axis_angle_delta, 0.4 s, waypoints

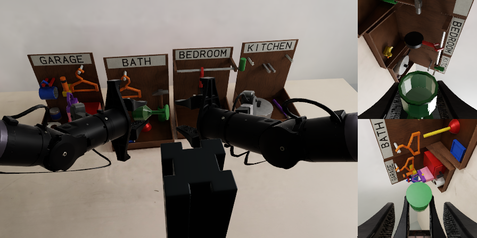R 283 -47 228, 72 60 -35, -43 -1 -90, 48. L 327 45 205, 76 -55 -35, 43 3 90, 35. Camera -132 -8 579, 76 -5 -65, -7 -100 0

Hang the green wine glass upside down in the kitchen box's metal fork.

right position: 2.8 2.5 -0.8; rotation: -0.17 -0.82 0.55 1.5; gripper: 4.9
left position: 0.0 0.0 -0.1; rotation: 0.94 -0.07 -0.35 0.3; gripper: 2.3
